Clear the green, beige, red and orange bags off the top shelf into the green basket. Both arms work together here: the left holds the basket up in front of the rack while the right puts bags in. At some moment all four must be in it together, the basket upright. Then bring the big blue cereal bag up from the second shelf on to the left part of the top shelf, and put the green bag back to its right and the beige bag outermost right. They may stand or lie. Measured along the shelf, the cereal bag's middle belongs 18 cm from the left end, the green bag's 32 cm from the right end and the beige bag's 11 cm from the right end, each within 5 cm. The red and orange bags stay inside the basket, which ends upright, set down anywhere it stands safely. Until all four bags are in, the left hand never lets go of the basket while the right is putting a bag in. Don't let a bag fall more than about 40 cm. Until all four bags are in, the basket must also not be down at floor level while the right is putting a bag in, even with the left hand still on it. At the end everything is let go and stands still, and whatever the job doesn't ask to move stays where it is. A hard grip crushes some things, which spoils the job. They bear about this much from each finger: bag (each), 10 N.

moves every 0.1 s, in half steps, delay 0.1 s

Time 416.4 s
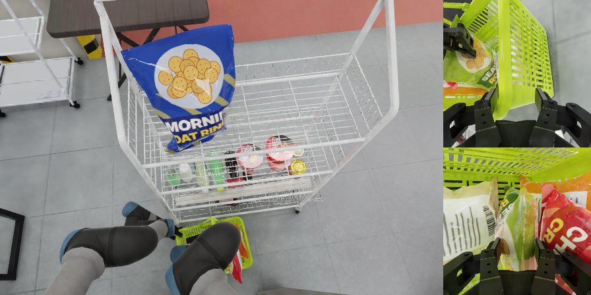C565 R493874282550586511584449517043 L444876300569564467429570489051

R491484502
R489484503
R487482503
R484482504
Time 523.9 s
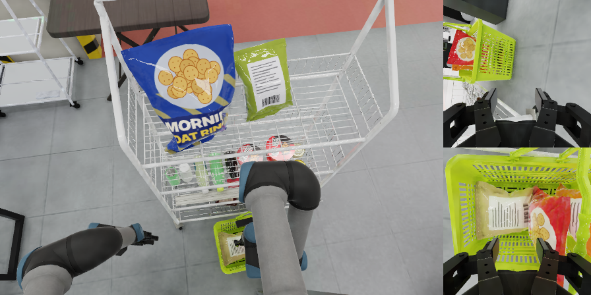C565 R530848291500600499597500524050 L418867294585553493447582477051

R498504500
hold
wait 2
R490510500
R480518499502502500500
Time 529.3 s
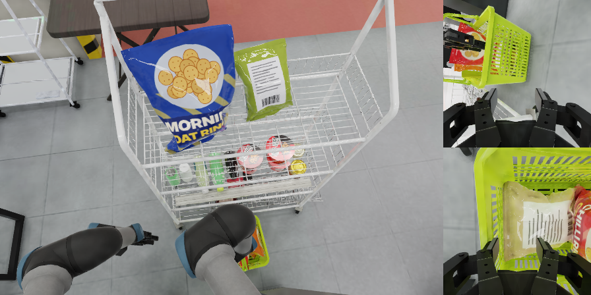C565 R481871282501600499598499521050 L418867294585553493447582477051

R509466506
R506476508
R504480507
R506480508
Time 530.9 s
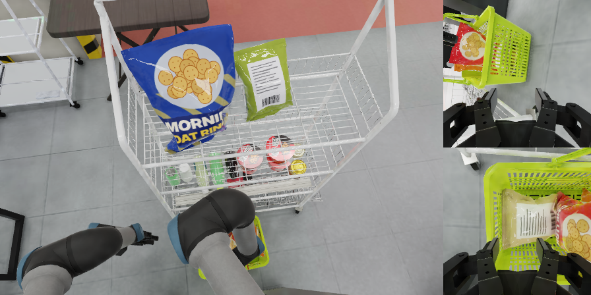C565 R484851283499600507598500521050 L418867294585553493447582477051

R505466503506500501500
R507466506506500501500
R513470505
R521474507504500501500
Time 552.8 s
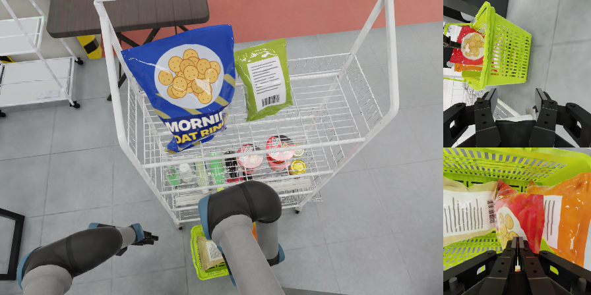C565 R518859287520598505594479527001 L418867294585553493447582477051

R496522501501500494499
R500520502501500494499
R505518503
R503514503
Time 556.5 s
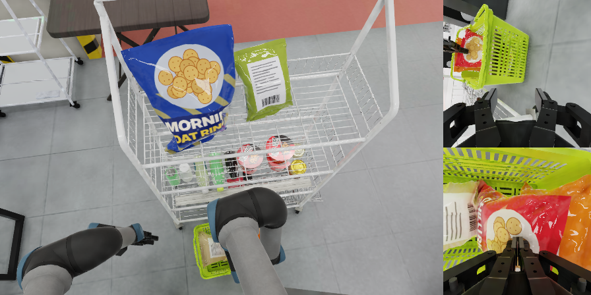C565 R525867291524597507593475526001 L418867294585553493447582477051

R504504509
R502504509
R502506507
R502506509
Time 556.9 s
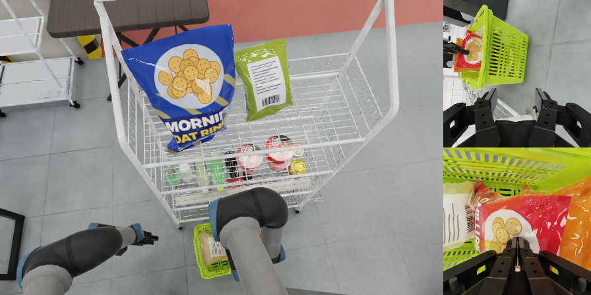C565 R526868293524597507593475526001 L418867294585553493447582477051

R503504505
R501504504
R501506504
R501506504
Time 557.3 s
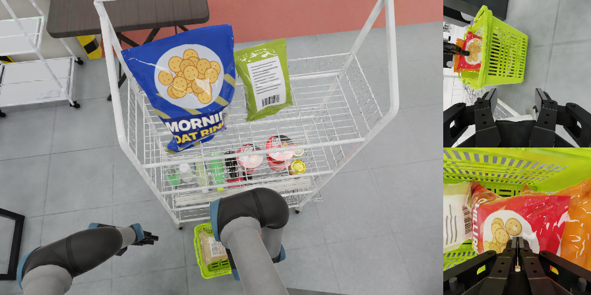C565 R526869293524597507593475526001 L418867294585553493447582477051

R501506504
R501504502
R501506502
R503504503
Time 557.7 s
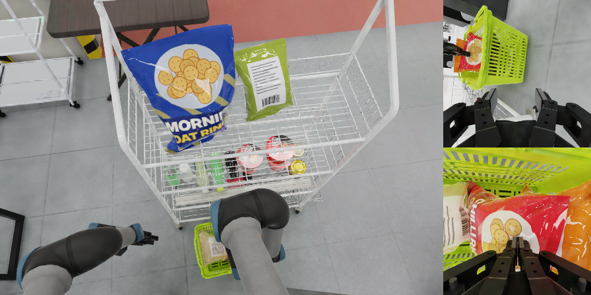C565 R526870294524597507593475526001 L418867294585553493447582477051

R503506505
R501504504
R501506504
R501504502
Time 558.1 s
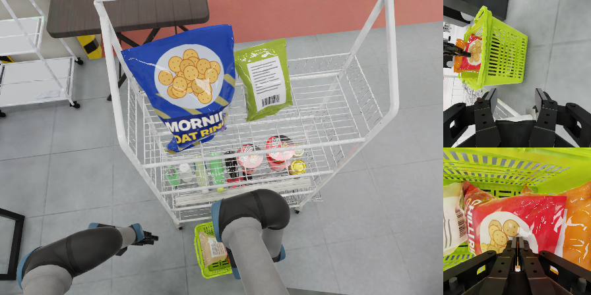C565 R527870295524597507593475526001 L418867294585553493447582477051

R501506502
R501504502
R501504502
hold
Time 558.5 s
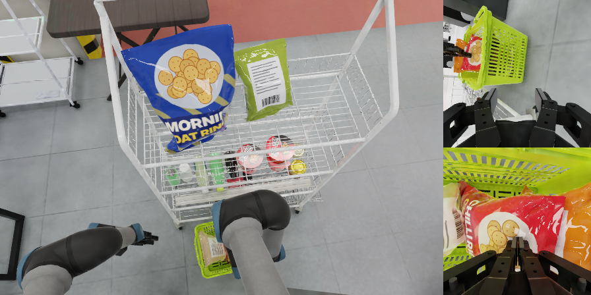C565 R527871295524597507593475526001 L418867294585553493447582477051

hold
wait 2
R500504502
R500506502
R500508500
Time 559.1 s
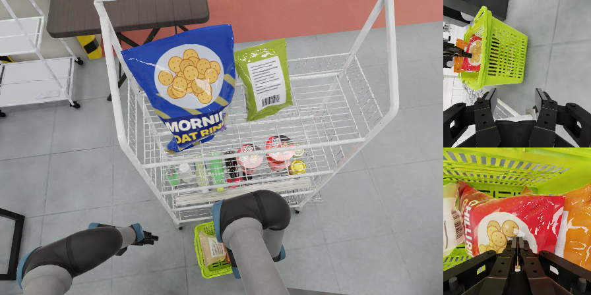C565 R527872295524597507593475526001 L418867294585553493447582477051

R498508500
R498508500
R498506500
R499504498
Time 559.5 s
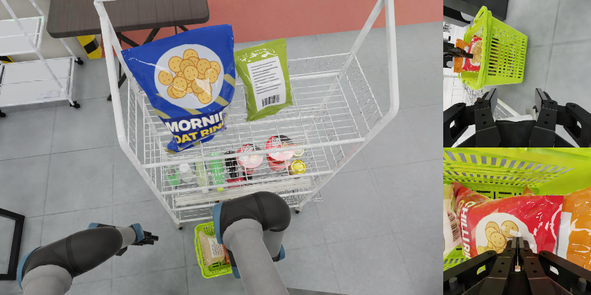C565 R527873295524597507593475526001 L418867294585553493447582477051

R499506498
R499506498
R499506498
R499506498
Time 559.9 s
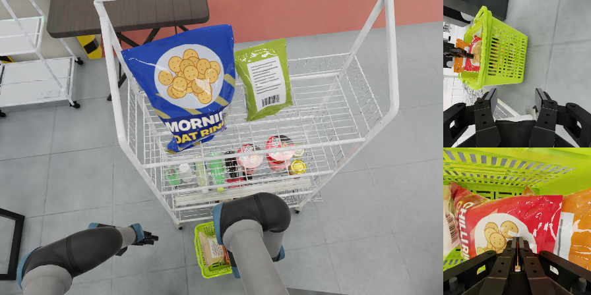C565 R527874296524597507593475526001 L418867294585553493447582477051

R499506498
R499506496
R499506496
R499506496
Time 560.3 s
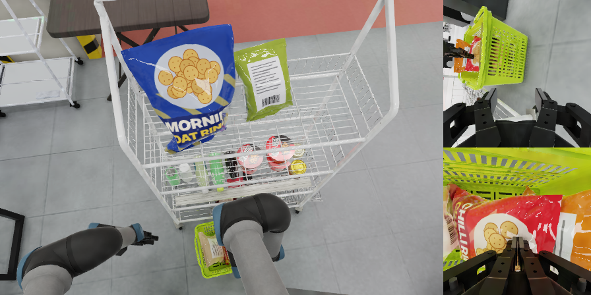C565 R527875296524597507593475526001 L418867294585553493447582477051

R499508496
R498508493
R498508493
R499504494
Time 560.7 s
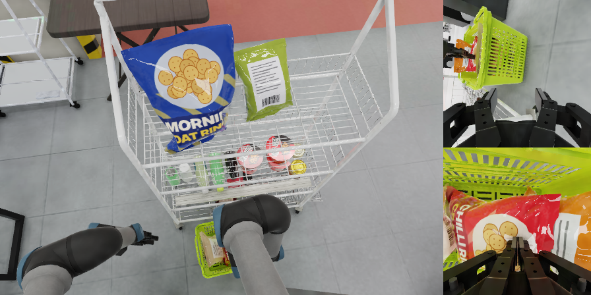C565 R527876296524597507593475526001 L418867294585553493447582477051

R499502496
R499502496
R499502496
R499502496
R499500496
R499500496
R499500496
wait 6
R497494497500500498540
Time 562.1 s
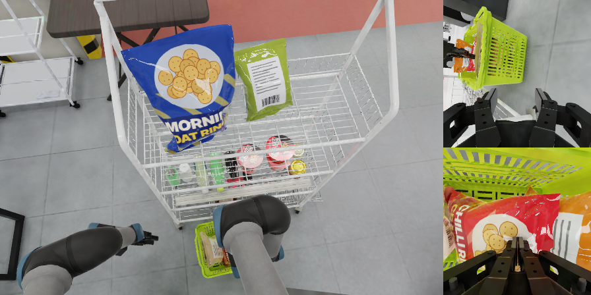C565 R527876296524597507593475526001 L418867294585553493447582477051

R495486497500500498540
R490476498500500500540
R488470499500498500540
R485472501500498500540
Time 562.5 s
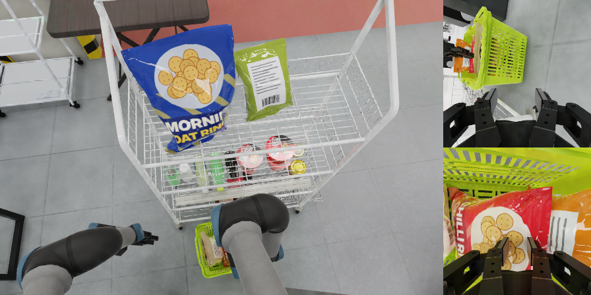C565 R526874295525597507593474526032 L418867294585553493447582477051

R482474500500500500535
R478474499500502502523
R475472500499502504512
R479476501
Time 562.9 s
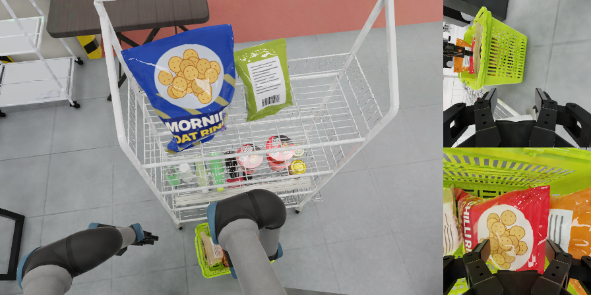C565 R523869294525597506593474526073 L418867294585553493447582477051

R477480501501500504500
R472480497501500504500
R468478496499502506500
R468476496499502506500
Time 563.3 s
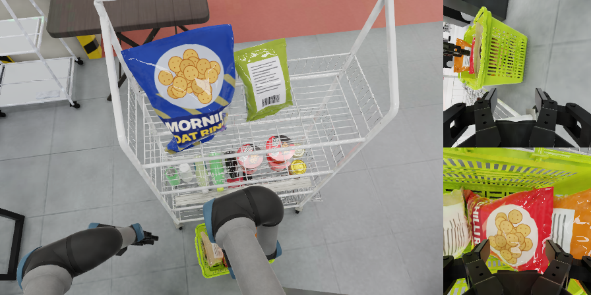C565 R520866294523597506594477525073 L418867294585553493447582477051

R468478496499502506500
R476484498
R478484499499500504500
R476482496499502504500
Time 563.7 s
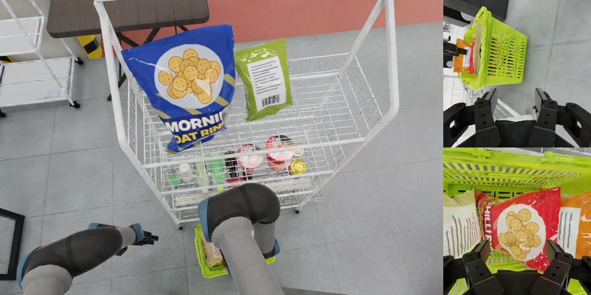C565 R516863293520598505595479524073 L418867294585553493447582477051

R468476494501502506500
R468476496501502506500
R468476496
R476484498499500504500
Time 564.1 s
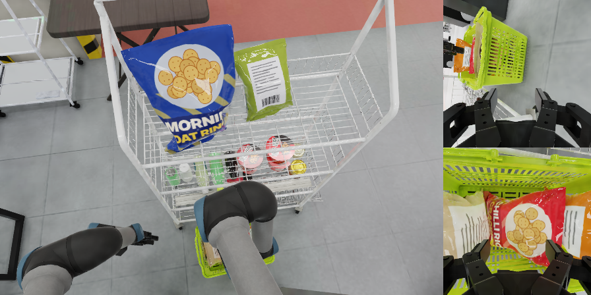C565 R511859292517598504596483523073 L418867294585553493447582477051

R474486496499502504500
R472488495499502506500
R466484496499502506500
R466484496499502506500
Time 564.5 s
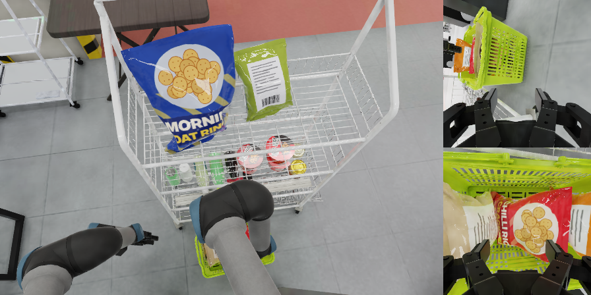C565 R507857291515599503596485522073 L418867294585553493447582477051

R468484496
R467488494499502504500
R464492495499500506500
R464494495501500506500
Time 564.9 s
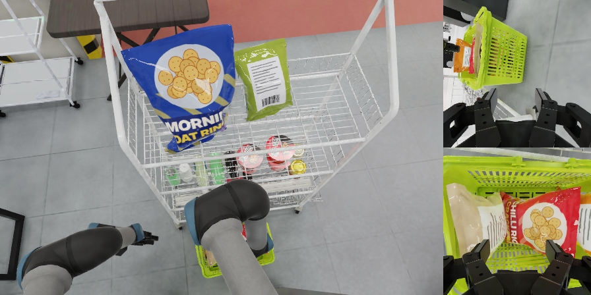C565 R502856290512599502597487521073 L418867294585553493447582477051

R466496496501500506500
R467496498
R475496500
R477494502499500504500
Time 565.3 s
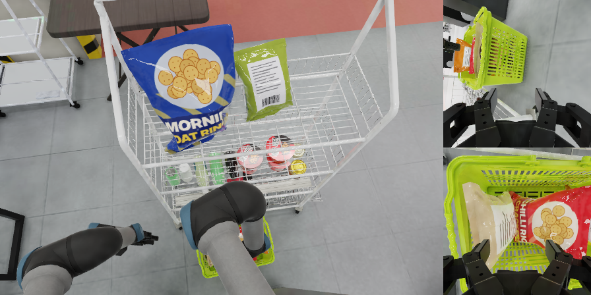C565 R497856289510600502597490521073 L418867294585553493447582477051

R477494501
R473494502501502504500
R475496500
R477496502501502504500
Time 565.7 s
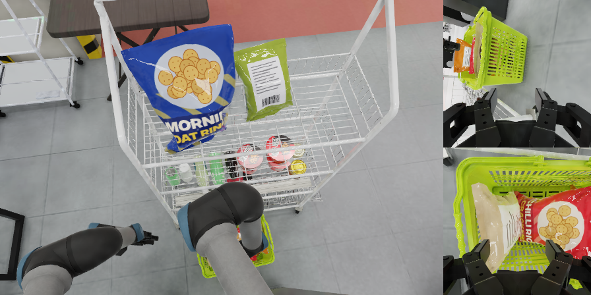C565 R494855288508600501598492520073 L418867294585553493447582477051

R479496501
R481496502
R481496502
R481496503499500504500
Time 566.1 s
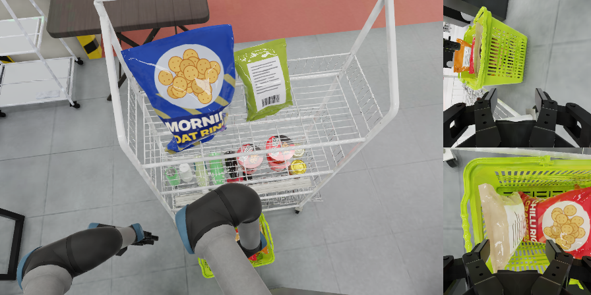C565 R492855288507600501598493519073 L418867294585553493447582477051

R483496504
R484496504
R487496503
R485494502
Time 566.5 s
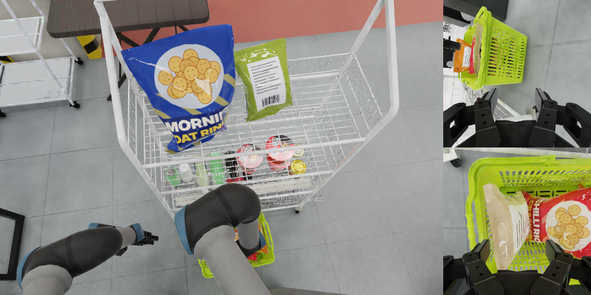C565 R490855287506600500598494519073 L418867294585553493447582477051

R485494502
R486496505
R487496503
R487496503501500502500
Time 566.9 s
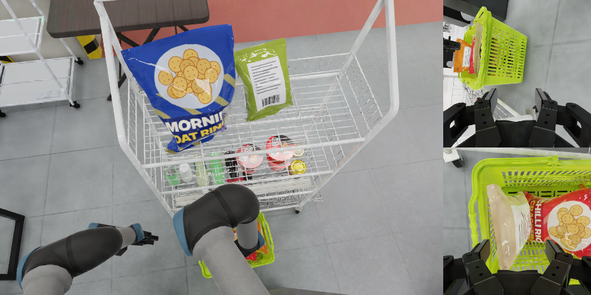C565 R489855287506600500598494519073 L418867294585553493447582477051

R487496501
R487496501
R488498499
R487498501500500502500
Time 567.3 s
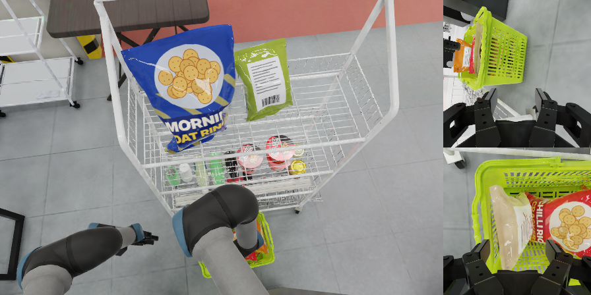C565 R488855287505600501598495519073 L418867294585553493447582477051

R487496501
R489496501
R491496502
R493498502
